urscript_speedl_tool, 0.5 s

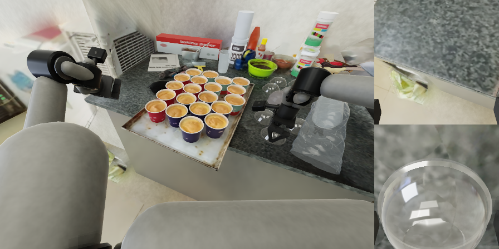R 341 423 391, 0 100 0, 53 0 85, 89. L -293 296 477, -13 67 73, 98 20 0, 89. Base. Camera 446, 1 70 71, 100 -1 0

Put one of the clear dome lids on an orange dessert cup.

speedl(in_tool([0.002, 0.000, 0.000, 0.00, 0.01, -0.01]), a=5) # right
rq_move(13) # right
speedl(in_tool([0.000, 0.000, 0.000, 0.00, 0.00, 0.00]), a=5) # left
rq_move(3) # left
set_base([0.000, 0.000, 0.000])
